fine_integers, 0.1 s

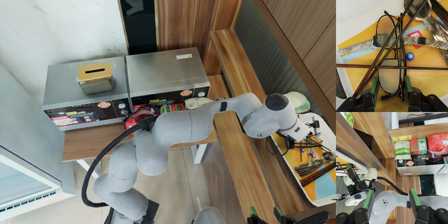R 103 -273 619, 70 25 -67, -37 93 -4, 60. L 480 -386 447, 18 -50 -84, -96 -27 -5, 43. Camera -88 -41 1331, 48 20 -85, 39 -92 0
10275,-27274,61878,-4547,22600,1489,5981,47988,-38558,44689,21834,-16857,6731,4293

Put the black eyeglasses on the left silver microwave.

10283,-27247,61906,-4545,22594,1496,5970,48148,-38476,44280,21925,-16784,6766,297
